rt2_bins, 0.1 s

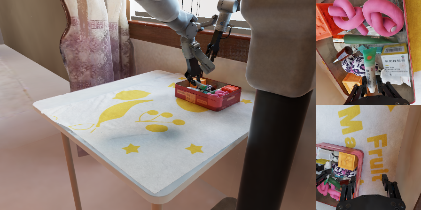R 468 -310 142, 10 26 -96, 20 -95 -23, 56. L 414 -154 67, 2 -36 -93, 22 91 -35, 19. Camera -225 623 384, 70 -60 -40, -65 -76 0

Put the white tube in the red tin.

0 128 128 128 128 128 128 56 128 128 126 128 128 128 229
